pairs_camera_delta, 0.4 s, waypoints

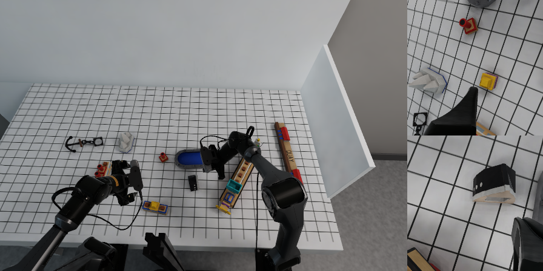R 13 140 979, -50 57 65, -25 -82 52, 0. L -252 156 850, 18 7 98, 24 96 -12, 87. Camera 988, 2 -54 -84

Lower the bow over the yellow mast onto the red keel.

R: position x=-6 y=+11 z=+8 rotation rx=-0.6 ry=+0.5 rz=+0.8 | L: position x=-2 y=-2 z=-1 rotation rx=+0.8 ry=-0.2 rz=-0.2 grip=-1
